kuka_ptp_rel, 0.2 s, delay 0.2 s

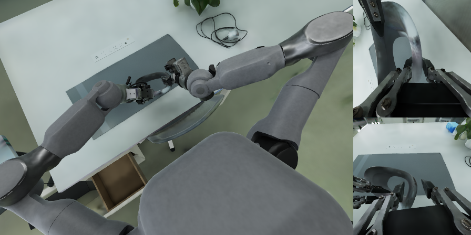R joints -117 -30 71 129 124 -4 51, 508 -198 168, 71 7 -70, 13 -99 4, 48. L joints 152 62 -109 -93 -27 10 41, 485 -101 105, 8 -60 -80, -78 46 -43, 25. Camera 96 19 915, 26 -17 -95, -56 -83 0

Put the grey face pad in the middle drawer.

R: PTP_REL {A1 1.34, A2 1.00, A3 0.07, A4 1.17, A5 0.63, A6 -0.90, A7 0.67}
R: GRIP(48.5)
L: PTP_REL {A1 0.01, A2 0.06, A3 0.04, A4 0.10, A5 -0.05, A6 -0.02, A7 0.11}
L: GRIP(0.0)
